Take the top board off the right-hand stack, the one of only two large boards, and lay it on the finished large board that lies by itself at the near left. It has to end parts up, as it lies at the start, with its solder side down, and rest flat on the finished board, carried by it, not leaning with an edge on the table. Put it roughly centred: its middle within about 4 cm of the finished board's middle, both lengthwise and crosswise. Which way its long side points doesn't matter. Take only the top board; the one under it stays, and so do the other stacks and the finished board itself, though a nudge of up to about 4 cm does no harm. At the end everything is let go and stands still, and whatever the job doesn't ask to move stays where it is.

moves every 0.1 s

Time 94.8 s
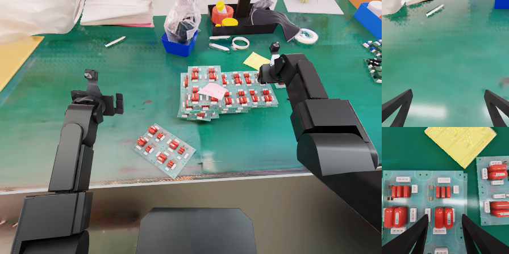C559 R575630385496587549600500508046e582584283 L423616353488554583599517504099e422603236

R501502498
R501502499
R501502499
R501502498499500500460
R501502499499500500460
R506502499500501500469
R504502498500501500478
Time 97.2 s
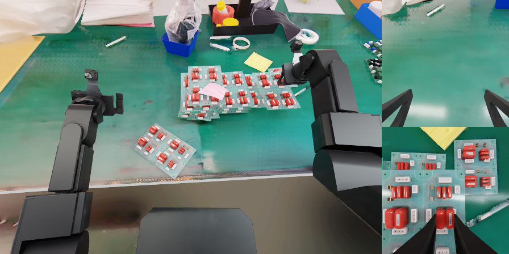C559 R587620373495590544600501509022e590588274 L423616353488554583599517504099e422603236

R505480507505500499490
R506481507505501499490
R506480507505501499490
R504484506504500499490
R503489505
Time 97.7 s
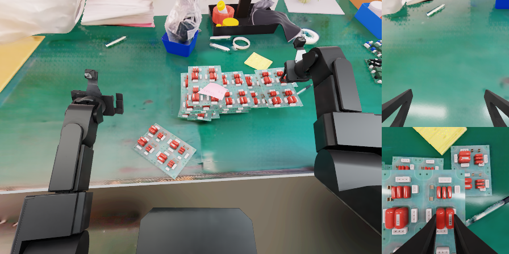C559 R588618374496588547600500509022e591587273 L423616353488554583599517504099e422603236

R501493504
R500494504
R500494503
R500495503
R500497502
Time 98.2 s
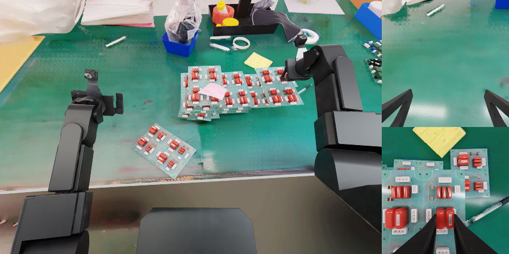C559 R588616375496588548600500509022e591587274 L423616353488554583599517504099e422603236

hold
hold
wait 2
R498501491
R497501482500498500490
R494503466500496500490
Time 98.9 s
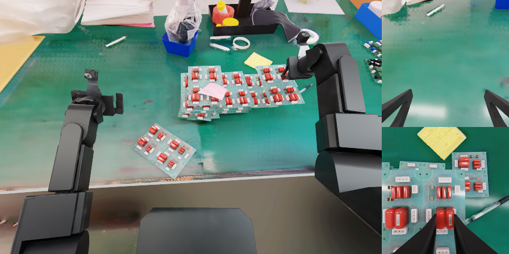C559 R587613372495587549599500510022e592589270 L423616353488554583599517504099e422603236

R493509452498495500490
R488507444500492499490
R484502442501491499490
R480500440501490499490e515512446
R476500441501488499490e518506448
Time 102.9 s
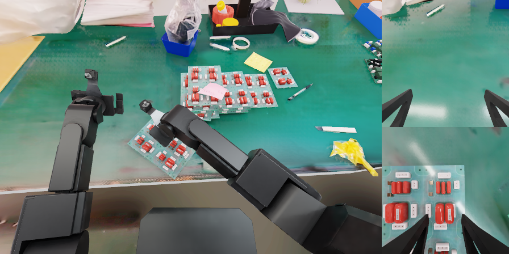C559 R473629321463589526559500581045e558599268 L423616353488554583599517504099e422603236

R508456492502499502500
R517446487503499504500e523496506
R527445485504500504500e531495505
R530448483505499501500
R512462488504498504500
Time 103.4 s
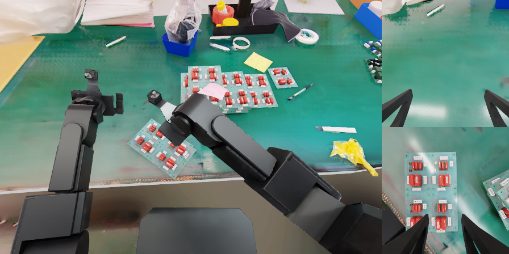C559 R484610313464589526559500581045e567598269 L423616353488554583599517504099e422603236

R499479496504498505500e506498503
R500493500
R502495501
R499493501
R499493501
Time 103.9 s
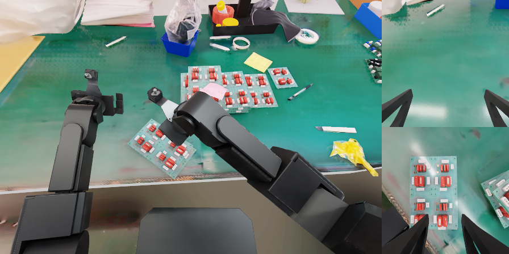C559 R484608313462588527559500581045e568598269 L423616353488554583599517504099e422603236

R499494500
R499497500
hold
hold
hold
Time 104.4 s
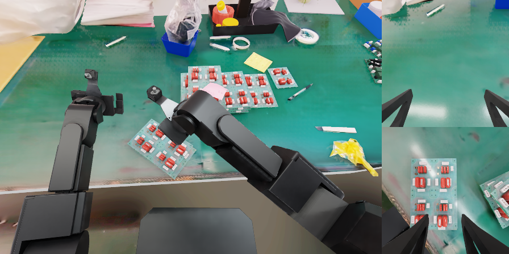C559 R484607313461588528559500581045e568597269 L423616353488554583599517504099e422603236

hold
hold
hold
hold
hold
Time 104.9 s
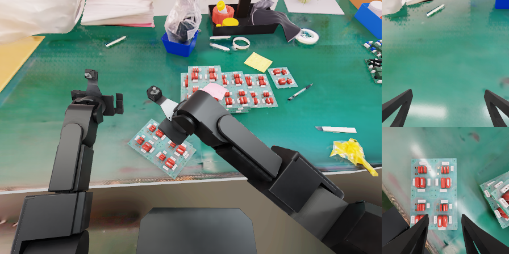C559 R484607313461588528559500581045e568597269 L423616353488554583599517504099e422603236

hold
hold
hold
hold
hold
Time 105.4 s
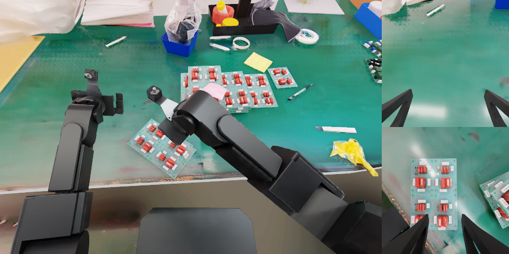C559 R484607313461588528559500581045e568597269 L423616353488554583599517504099e422603236

done
